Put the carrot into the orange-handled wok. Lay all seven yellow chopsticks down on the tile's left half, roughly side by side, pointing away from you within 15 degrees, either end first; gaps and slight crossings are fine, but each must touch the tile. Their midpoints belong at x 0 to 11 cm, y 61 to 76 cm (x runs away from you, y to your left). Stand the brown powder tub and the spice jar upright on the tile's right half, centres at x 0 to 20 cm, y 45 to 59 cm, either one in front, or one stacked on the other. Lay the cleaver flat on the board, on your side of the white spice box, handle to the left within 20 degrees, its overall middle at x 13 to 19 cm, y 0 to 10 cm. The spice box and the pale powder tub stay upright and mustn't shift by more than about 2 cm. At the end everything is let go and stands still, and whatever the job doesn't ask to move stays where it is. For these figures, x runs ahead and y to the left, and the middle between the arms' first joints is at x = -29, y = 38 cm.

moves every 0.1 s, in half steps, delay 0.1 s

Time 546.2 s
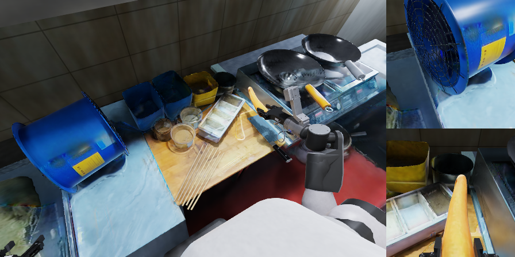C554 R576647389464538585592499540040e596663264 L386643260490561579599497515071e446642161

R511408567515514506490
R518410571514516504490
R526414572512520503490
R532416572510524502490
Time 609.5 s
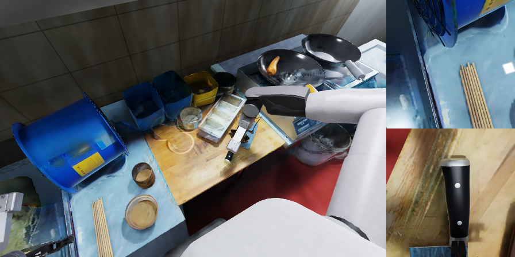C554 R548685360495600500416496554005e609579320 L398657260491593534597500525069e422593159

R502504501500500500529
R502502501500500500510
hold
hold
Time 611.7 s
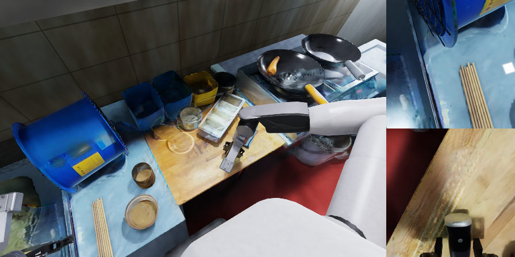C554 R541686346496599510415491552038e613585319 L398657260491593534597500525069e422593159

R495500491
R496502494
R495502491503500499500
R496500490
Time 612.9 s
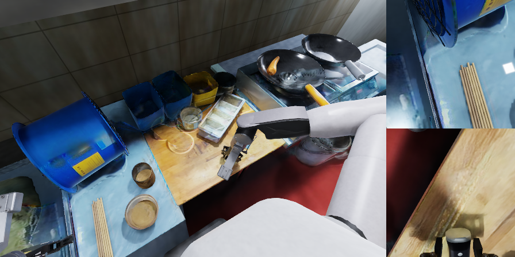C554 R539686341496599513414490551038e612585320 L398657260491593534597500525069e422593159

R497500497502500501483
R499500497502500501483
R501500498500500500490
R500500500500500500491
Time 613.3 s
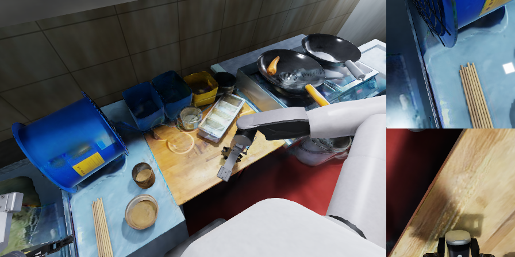C554 R538686341496599514414489550031e611585320 L398657260491593534597500525069e422593159

R500500500500500500491
R500500500500500500491
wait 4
R491498507500504500504
R481496514500510500500
R477496518500510500500
R476498520500510500500
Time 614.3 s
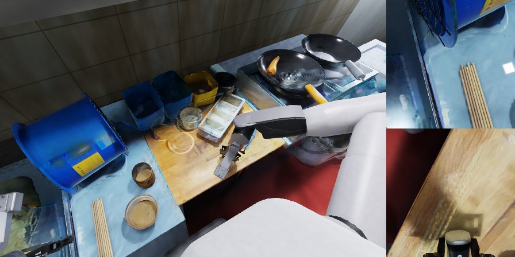C554 R536686342497599514417490554031e609584321 L398657260491593534597500525069e422593159

R476498520503512499500
R476498520503512499500
R480500516500508500500
R481500518500508500500
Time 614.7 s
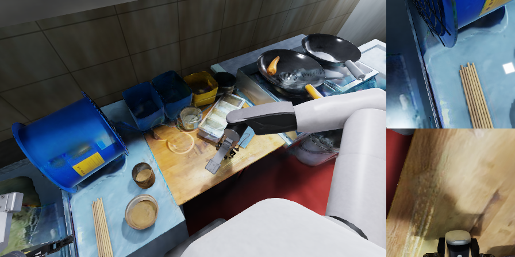C554 R532686346498599514421490561031e604584324 L398657260491593534597500525069e422593159

R481500520502510501500
R478500521502510501500e487528510
R483502515500508500500
R483504515499510502500
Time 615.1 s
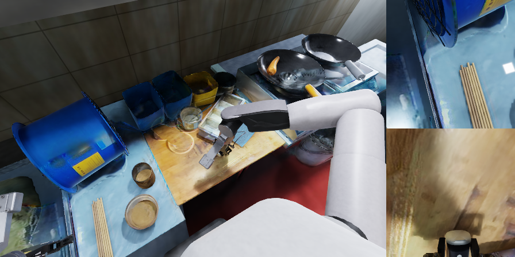C554 R528685350499599515426489566031e600587326 L398657260491593534597500525069e422593159

R481506518500510500500
R483506515500508500500
R489508500497506503514
R496502498498502499510
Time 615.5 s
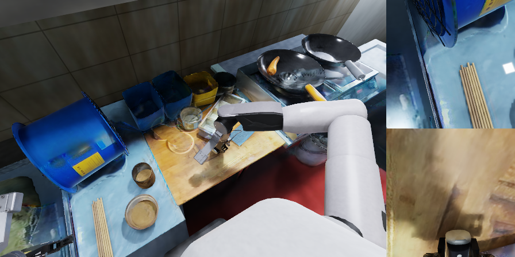C554 R525686353500599515430489570032e600595327 L398657260491593534597500525069e422593159

R500500500500500500505
hold
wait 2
R502464494
R505426489
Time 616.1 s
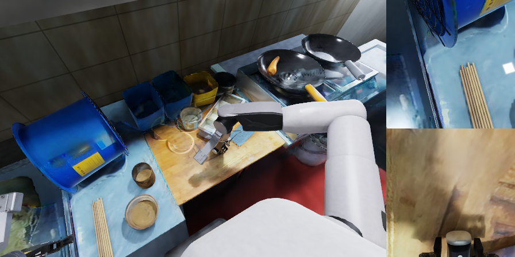C554 R526685352500599514430490571040e600594326 L398657260491593534597500525069e422593159

R510408482
R519412475e530440480
R538422477502500501508e543442470
R553424492504500500508
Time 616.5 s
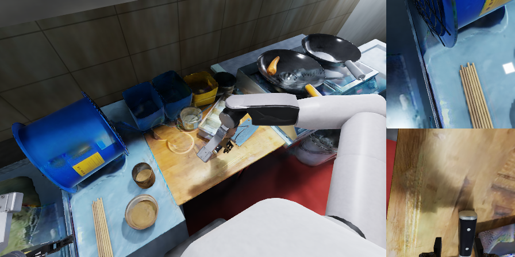C554 R529669347500599513430491571041e606587323 L398657260491593534597500525069e422593159

R563432494502500501517
R569440497502500501513
R541466500501502503507e539476464
R511482505
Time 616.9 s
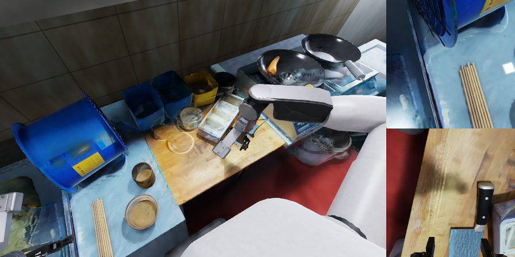C554 R541658345501599514430491571058e617582315 L398657260491593534597500525069e422593159

R501494503
hold
hold
hold
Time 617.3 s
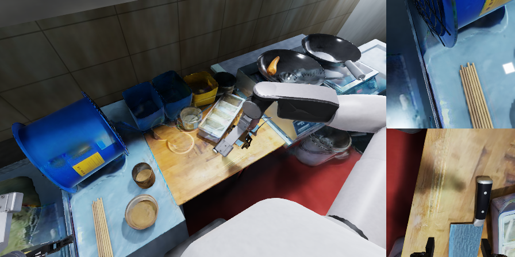C554 R542656346500599515430489571059e618581314 L398657260491593534597500525069e422593159

hold
hold
hold
hold
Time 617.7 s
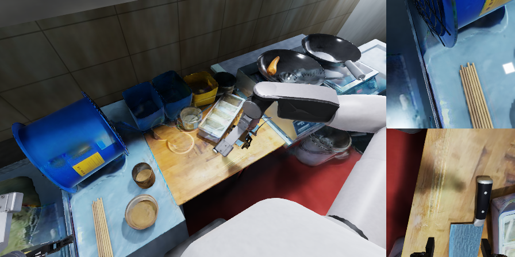C554 R542656346500599515430489571059e619581314 L398657260491593534597500525069e422593159

hold
hold
hold
hold
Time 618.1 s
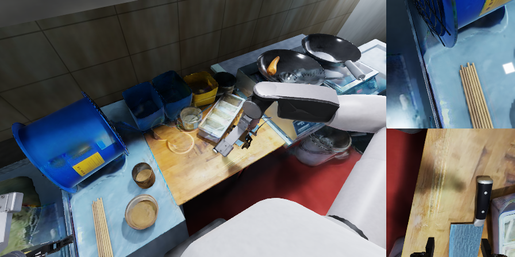C554 R542656346500599515430489571059e619581314 L398657260491593534597500525069e422593159

hold
hold
hold
hold
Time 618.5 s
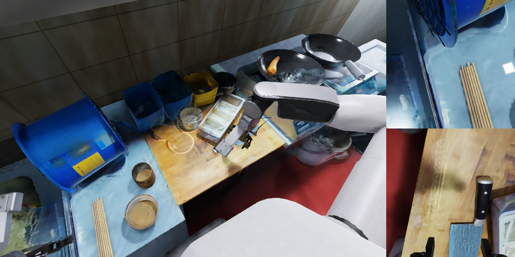C554 R542656346500599515430489571059e619581314 L398657260491593534597500525069e422593159

done
